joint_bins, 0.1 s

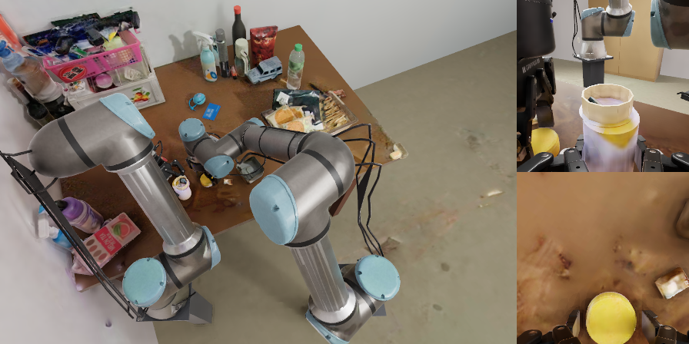R joints 129 -58 97 -128 -90 -107, 408 196 19, 0 0 -100, -56 -83 0, 68. L joints -56 -121 -109 -107 71 -8, 353 279 43, -55 -75 -37, -81 59 0, 52. Camera -152 8 1055, 49 -1 -87, -2 -100 0

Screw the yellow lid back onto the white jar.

128 128 128 128 128 128 198 128 128 128 128 128 128 37
